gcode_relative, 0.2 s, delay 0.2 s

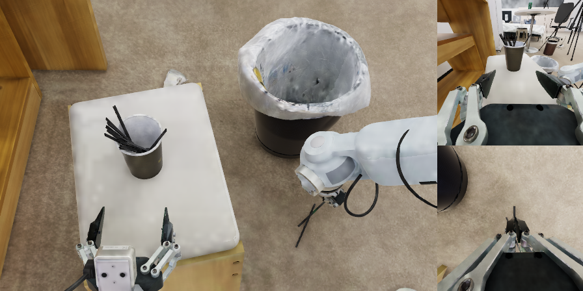R 358 -368 57, 1 -26 -97, -100 -4 0, 3. L 421 50 488, 75 -62 -23, -64 -77 0, 84. Camera 130 149 1138, 39 -33 -86, -64 -77 0

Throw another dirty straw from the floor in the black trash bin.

T1 G91 G1 X-2.5 Y0.6 Z8.2 A0.0 B0.0 C0.0 S0.0
T2 G91 G1 X0.0 Y0.0 Z0.0 A0.0 B0.0 C0.0 S85.1
